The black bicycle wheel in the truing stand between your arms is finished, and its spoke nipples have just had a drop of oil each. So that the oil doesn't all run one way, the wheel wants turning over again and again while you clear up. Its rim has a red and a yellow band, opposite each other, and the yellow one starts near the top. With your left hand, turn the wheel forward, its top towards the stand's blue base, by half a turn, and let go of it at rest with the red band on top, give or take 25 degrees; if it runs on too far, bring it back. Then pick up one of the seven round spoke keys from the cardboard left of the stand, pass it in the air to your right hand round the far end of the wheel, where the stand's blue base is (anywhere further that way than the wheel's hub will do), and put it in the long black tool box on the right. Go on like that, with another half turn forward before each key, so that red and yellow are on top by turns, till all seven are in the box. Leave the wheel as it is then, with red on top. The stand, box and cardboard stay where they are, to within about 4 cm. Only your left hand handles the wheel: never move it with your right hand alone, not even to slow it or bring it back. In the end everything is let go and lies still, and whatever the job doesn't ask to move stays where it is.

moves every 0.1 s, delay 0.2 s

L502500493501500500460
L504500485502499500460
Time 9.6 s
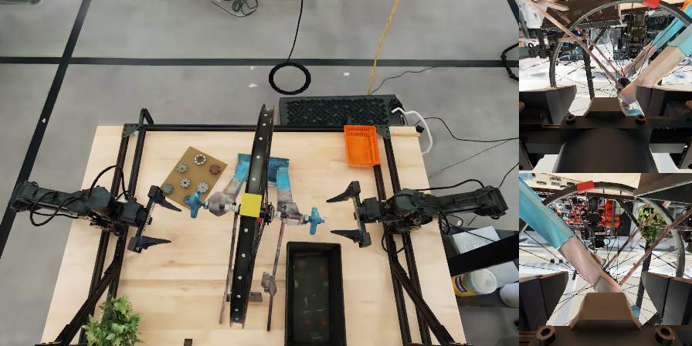C566 R548716311400504492508507401080 L444712303597501477523494597080

L509496469503498498471
L513492457504497497490
L517491449505497497500
L512496467504497498500
L515500462505498499500
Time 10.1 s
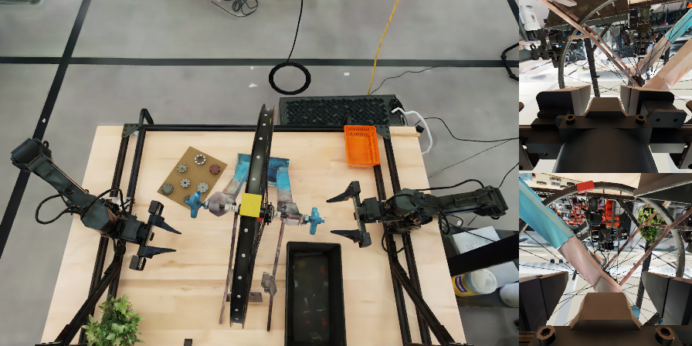C566 R548716311400504492508507401080 L449709287598500480520487597038

L524499452507497500500
L532493444507497499500
L538494450508497498500
L542495452507497499500
L543494459506497499500
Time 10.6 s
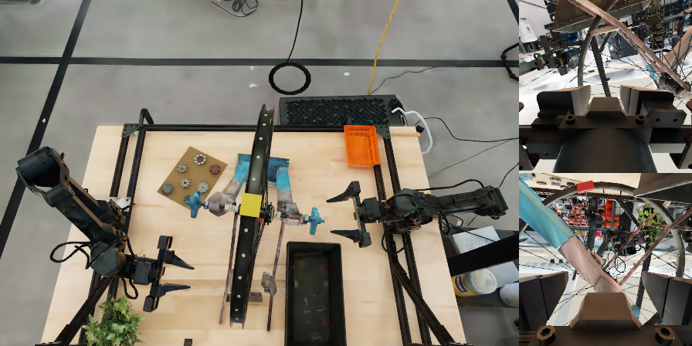C566 R548716311400504492508507401080 L460709267599502484516476596038

L542494465506498499500
L532496478504499499500
L520498485
L509500494
L503501499
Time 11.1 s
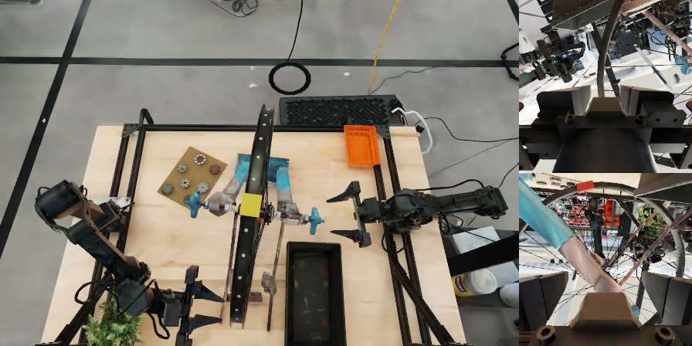C566 R548716311400504492508507401080 L479707250599502487513467593038

hold
hold
hold
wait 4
R499498508504500500486 L504499498
R498495517508501500486 L509499497
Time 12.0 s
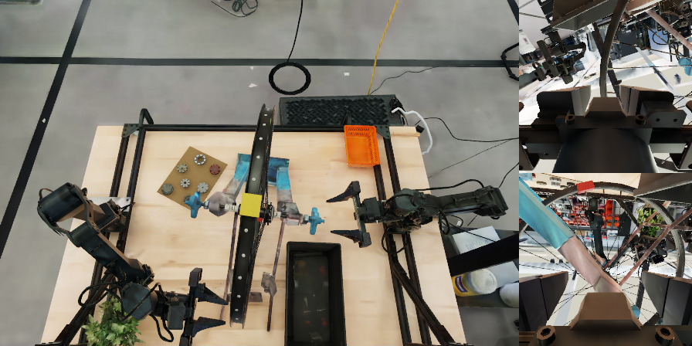C566 R548716311400504492508507401080 L481707249599502487513466593038

R496491530516501500491 L518499496501500499500
R495488540521501499500 L525500495
R496483545525501501500 L522499496
R496480544526502502500 L515499497
R494483545526503501500 L507500498500500500470
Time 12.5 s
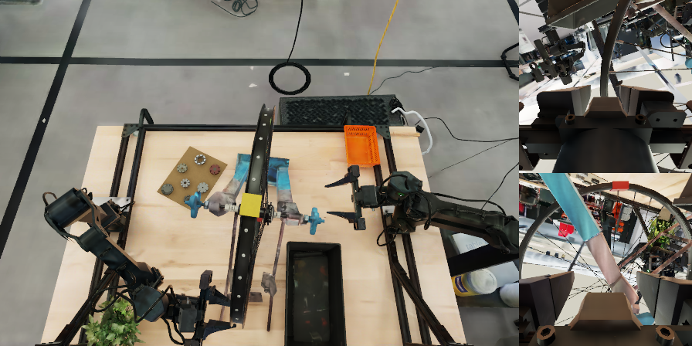C566 R546711327400506496506534406067 L489707248599501487513466593038

R492486545525502500500 L503500499500500500470
R489489545525502500500 L501500500500500500482
R486490544525502499500
R482491544526503499500 L500492498496500500500
R479493544526503500500 L499483496492500501500
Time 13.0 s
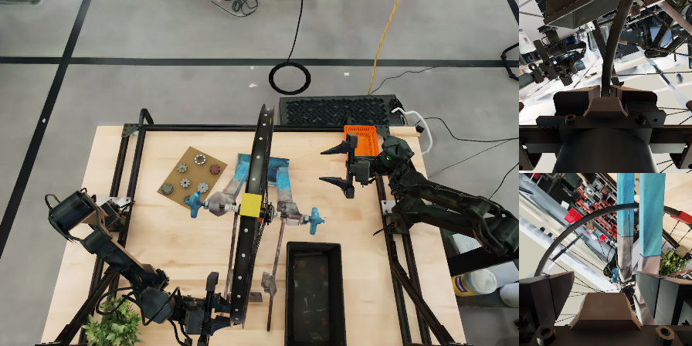C566 R542705348400505502502567426067 L491707247599502486513466593011

R475495541526503500500 L498462493483500503500
R472495540525503500500 L497445492475500504500
R468498537525503500500 L497432497469501505500
R466500534525503500500 L499428504467500505500
R464502531524503500500 L500428513467500505500
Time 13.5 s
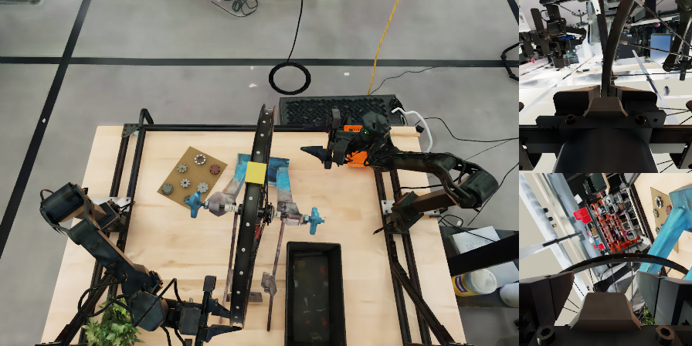C566 R529703369400504509500592462067 L491691243599502486514493599011

R463502530523503500500 L502429520467500505500
R471503522517502500500 L503434528468501505500
R479502515512502500500 L504435536467500506500
R489501507506501500500 L505441543467501505500
R496501502 L506446549467501505500
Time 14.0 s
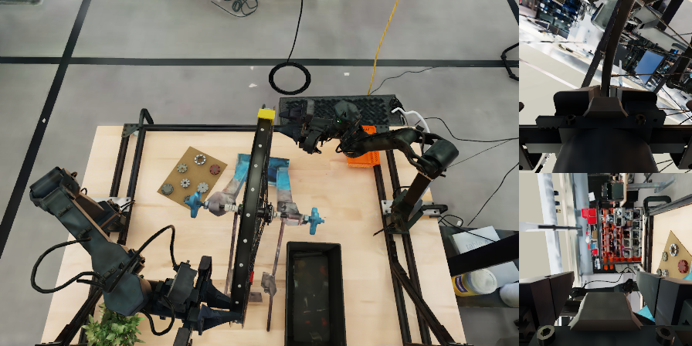C566 R513705383401499513499600498067 L492655251599501486512550586011

L507453555468501505500
L507459559468500506500
L509468563468500505500
L509474565468501505500
L510483567468501505500
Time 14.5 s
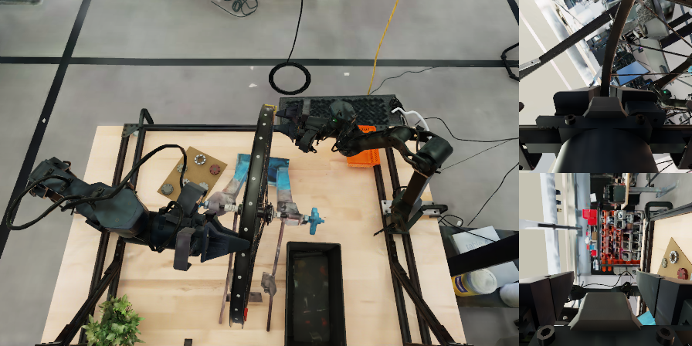C566 R511705384401499514499600501067 L497628280599500486505593537011

L510491569469501506500
L510501569469501506500
L510508568468501506500
L511518566468501506500
L511525565468502506500
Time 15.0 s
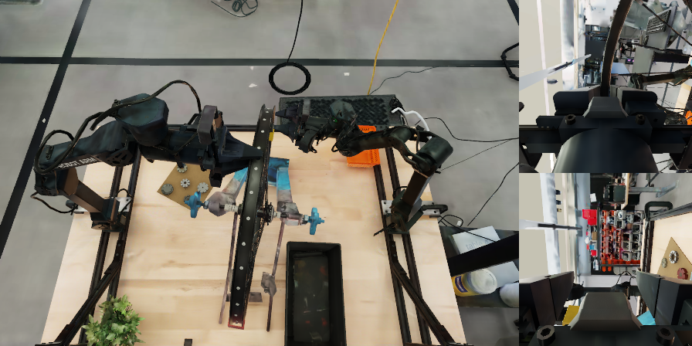C566 R511705384401499514499600501067 L501624313599500487498599486011

L509532562468502505500
L510541558468502506500
L509548553468501506500
L508552548467501506500
L507559542467501506500
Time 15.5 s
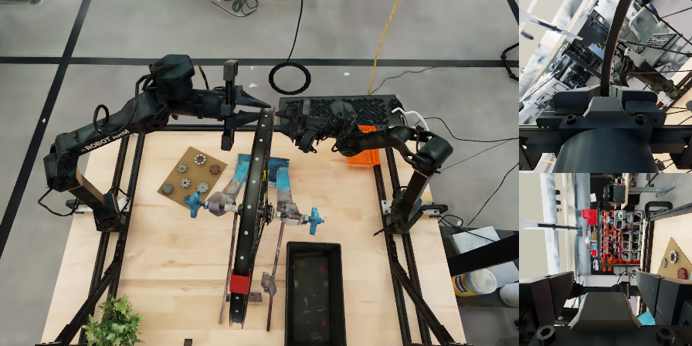C566 R511705384401499514499600501067 L505640346599501488491574433011

L506563535467502506500
L505563527469501505500
L505562520471501505500
L503544511479501503500
L502527506487501502500
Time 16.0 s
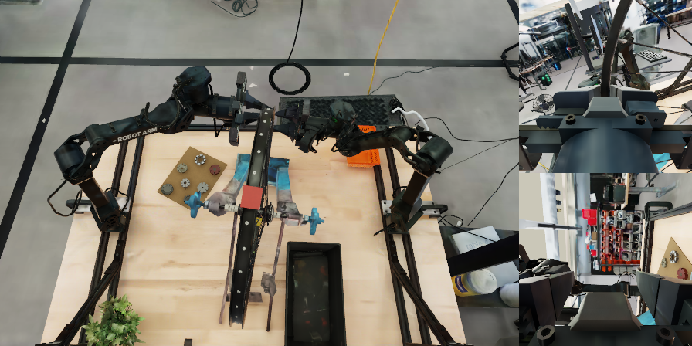C566 R511705384401499514499600501067 L508673365599501488488520403011

L502512501495500501500
L501505500
L501502500
hold
hold
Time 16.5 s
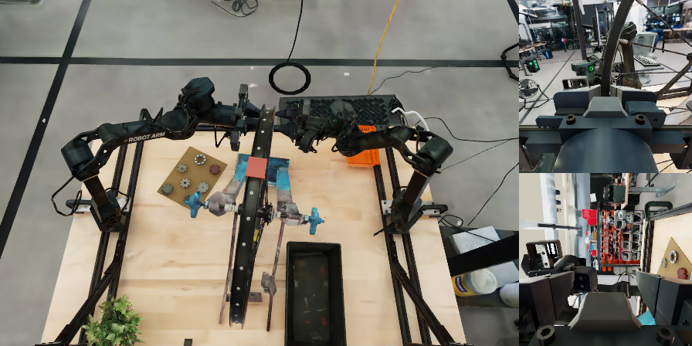C566 R511705384401499514499600501067 L508679366599501487487508401011

hold
hold
L501502501
L501502501
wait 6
L500501500500500500527
L499500500500500500527
L492501502500500500518
L485501503
L468509505505504505500
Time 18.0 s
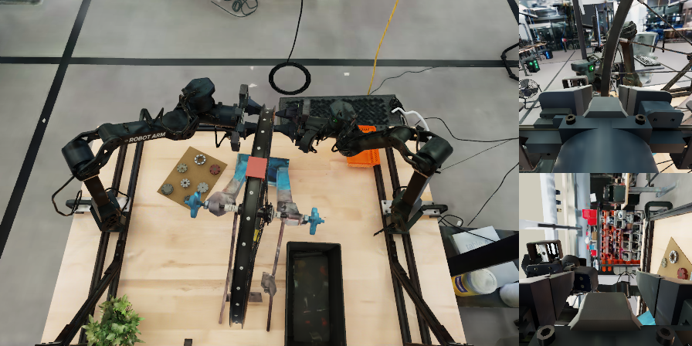C566 R511705384401499514499600501067 L507680366599501487487508401036

L454515506510507509500
L450529507518513517521
L454539507523518523521
L455543506526521526513
L454544507526520526500
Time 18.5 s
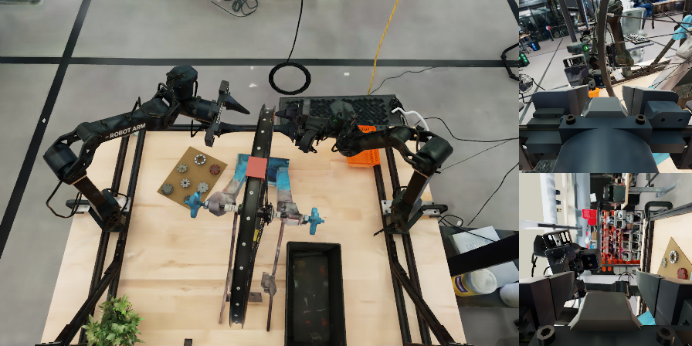C566 R511705384401499514499600501067 L486690369593526473467523409056

L456545508526520525500
L458547509525520526500
L462549510525519526500
L464550511525519526500
L467552511526520525500
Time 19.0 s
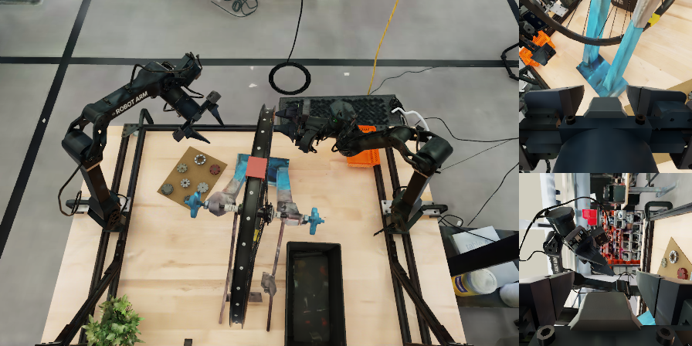C566 R511705384401499514499600501067 L466710372561572465427532439058

L469554511526520525500
L472553511524519524500
L474551511523518523500
L482536508517513517500
L489523505511508511500
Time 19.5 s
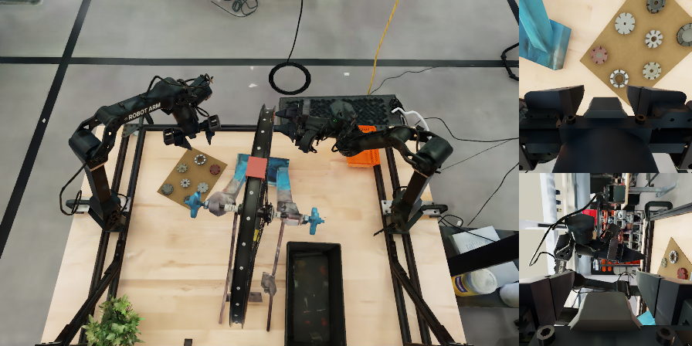C566 R511705384401499514499600501067 L450736377514598488403511480058

L496509503505503504500
L497504500
hold
hold
hold
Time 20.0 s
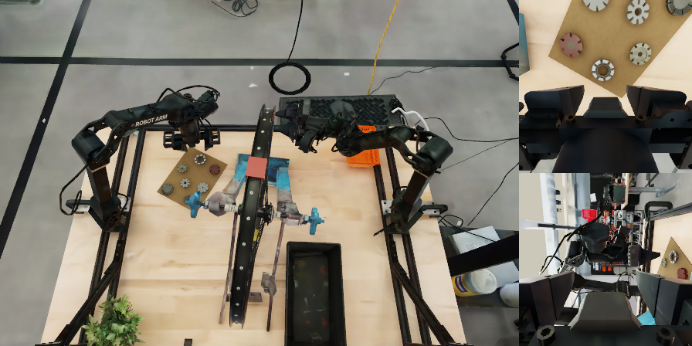C566 R511705384401499514499600501067 L445744379499600501400499492058

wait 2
L502508498
L503517496
L503529496
L503536497
L502529498
L501520499
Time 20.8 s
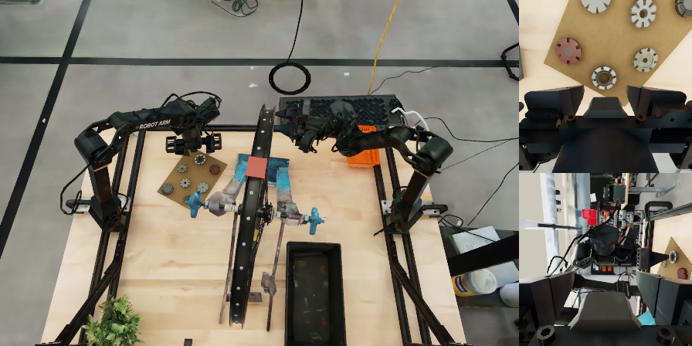C566 R511705384401499514499600501067 L446752377499600501400500492058

L500510500500500500460
L500504500499500500460
L500501500500500500460
L501501500500501500461
L501492499500501500461
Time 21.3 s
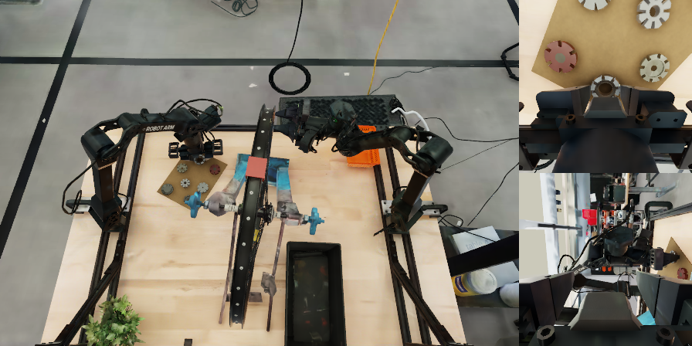C566 R511705384401499514499600501067 L446759377499600501400499492039

L500482500500500500461
L508464502507508493490
L515451503514515486490
L524451505520523478490
L527457506523526475490
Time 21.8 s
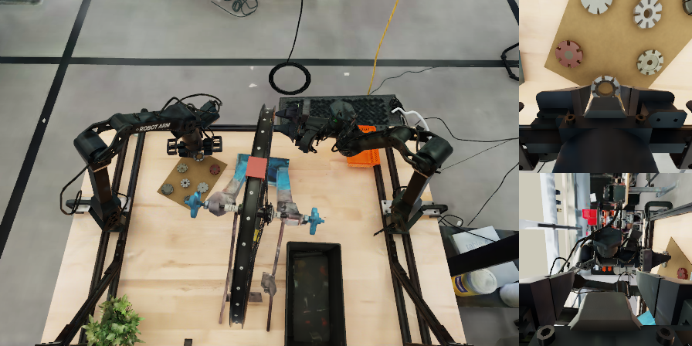C566 R511705384401499514499600501067 L448749377505600506400506499039

L529460506525528474490
L529459505526528474490
L532461504525528474490
L534462504525528474490
L539465503525528474490
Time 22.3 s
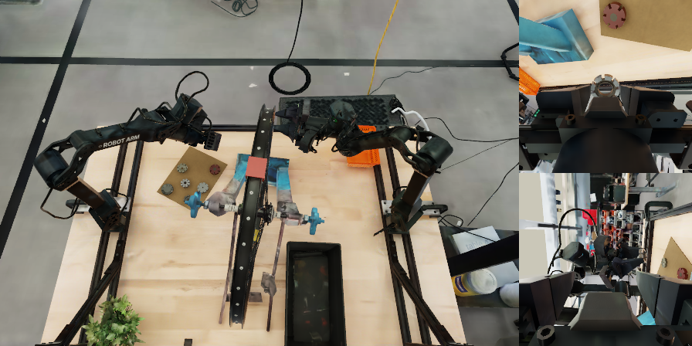C566 R511705384401499514499600501067 L463729381555578529422536551039

L542468503525528474490
L548470502526528474490
L550473502526527474490
L553476501524526475490
L554478500524526476490
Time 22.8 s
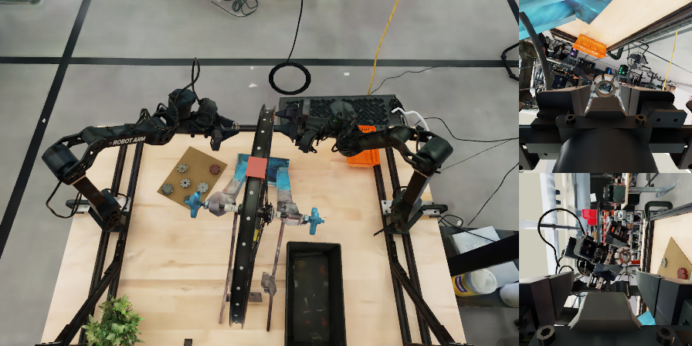C566 R511705384401499514499600501067 L488712384595527513480525595039

L540485500517519482490
L526489500511513488490
L512494500506506495490
L503498502
hold
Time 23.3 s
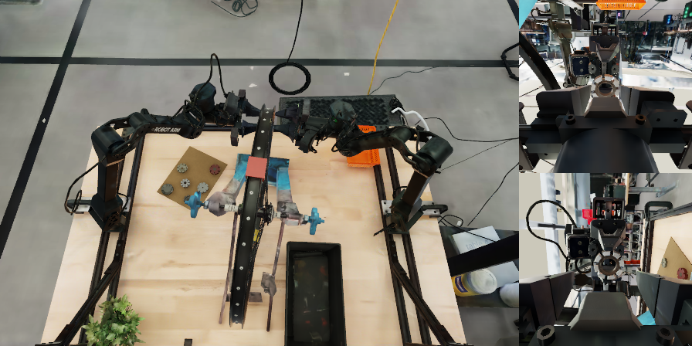C566 R511705384401499514499600501067 L506706384599500486514501599039

hold
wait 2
R492501502
R484501503
R480501502
R480502503
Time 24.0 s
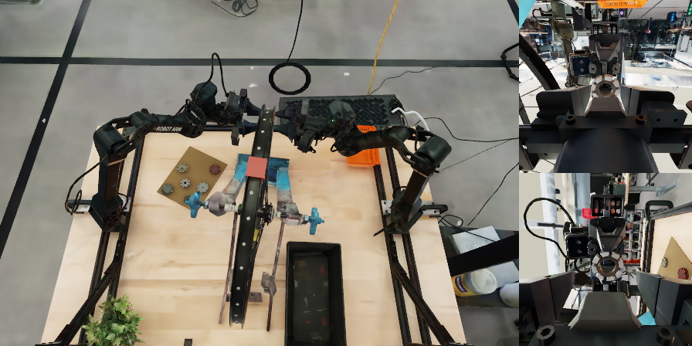C566 R508705384401499513499600501067 L506706384599500486514501599039

R487502502500500500460
R495500501500500500460
R499500500500500500460
R500500500500500500462
R500500501500500500462
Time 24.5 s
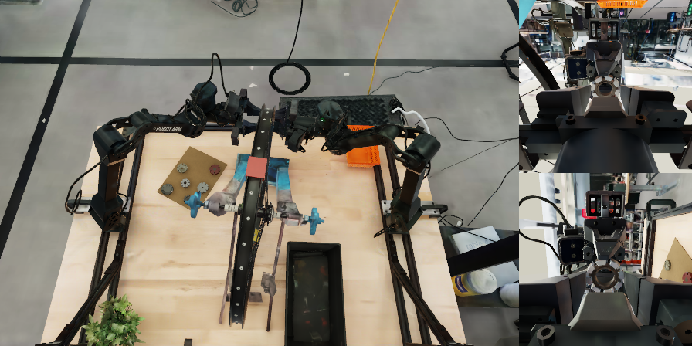C566 R502706385401499513499600501039 L506706385599500486514501599039

R500500501500500500462
L500500499500500500519
L499500500500500500519
R509501500 L491500500500500500517
R518501500 L482500500
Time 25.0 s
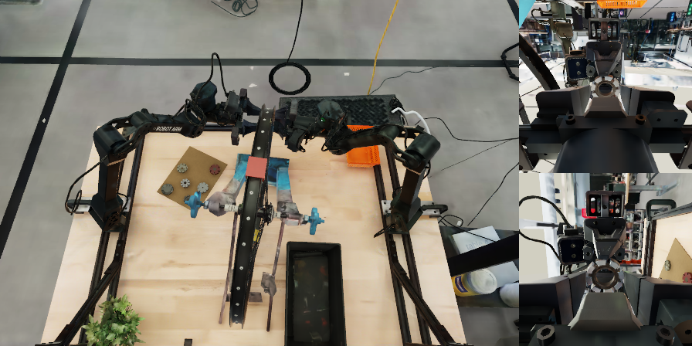C566 R502706385401499513499600501039 L506706385599500487513501599047

R533503487502498496490 L467490489
R544506473503496491490 L457481479
R543511455505492484490 L461469465500500500481
R536515443506490480490 L469462455499500500481
R533516437507489478490 L472457449499500500488
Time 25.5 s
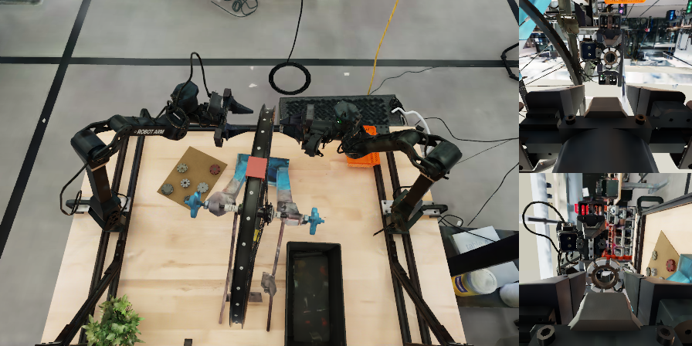C566 R519707376401509509510599505039 L490698377599500487513500599050

R534516438507489478490 L472458450
R534514439507489479490 L473460449
R534514439507489479490 L474461448
R534515438507489478490 L475467443
R535514439507489478490 L476472442498500500500
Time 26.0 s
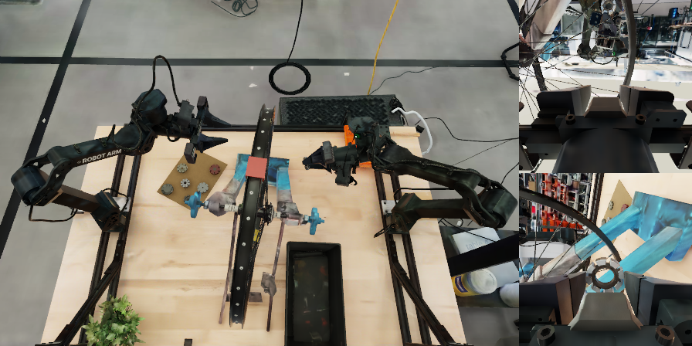C566 R536715345411546493543587523039 L478675351599500487513500599038

R535513438507489479490 L478478439
R534513438507489479490 L480482436498500500500
R528513436508486479490 L482488434498500500500
R522512434509484480490 L485493434497500500500
R509510431511479482490 L489499434
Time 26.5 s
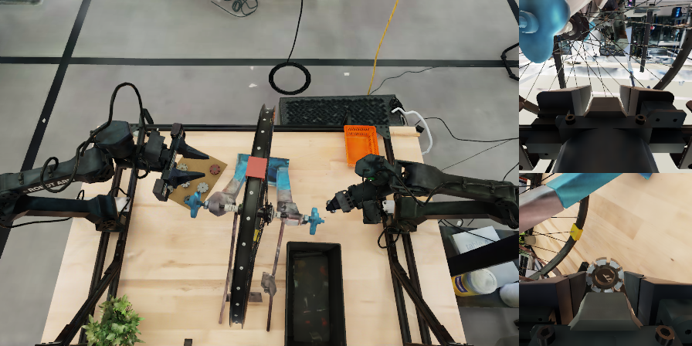C566 R553722313437577485564561546039 L468664318599500486514500599038

R499510431512476483490 L492504433
R485508433513472486490 L497510433
R476507436513470488490 L501516434499499501500
R467504439513468491490 L508523436500499501500
R464504441513466491490 L512527437502500501500
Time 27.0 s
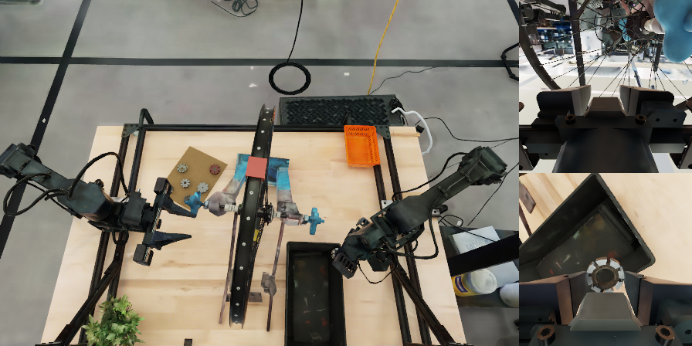C566 R552726283466593484553533578039 L465666287599499486514500599038

R464510443512469491490 L518533440503500501500
R465516444511472491490 L522537443504500500500
R474533452509482490490 L524538450504499500500
R482547461508491489490 L524537455504500500500
R490545474506497491490 L517527467
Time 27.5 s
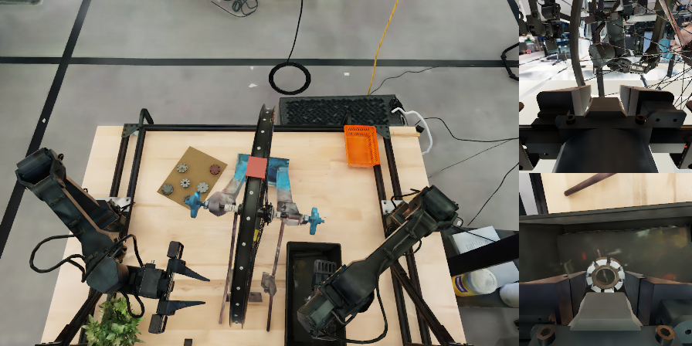C566 R536733254488599492509509599039 L474682257599501486514494599038

R494536483504499494490 L511518479
R498525491 L505508490
R499520496 L502503497
R500510499500500500514
R500502500500500500514
